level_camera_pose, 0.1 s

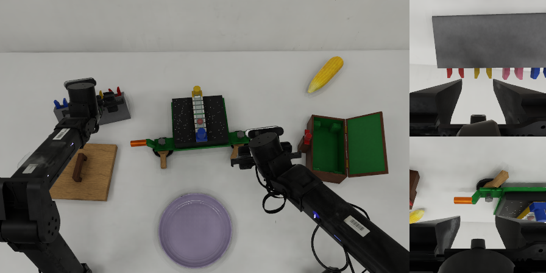R 129 754 362, -7 70 71, -100 0 -9, 53. L -340 779 545, -16 60 78, -98 0 -20, 49. Camera 885, -2 88 47, 100 2 0
R532688341493570571400500491053 L415695386484560578402500480049

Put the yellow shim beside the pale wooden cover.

R532688341494570571400500491054 L413695389480557579403500475048
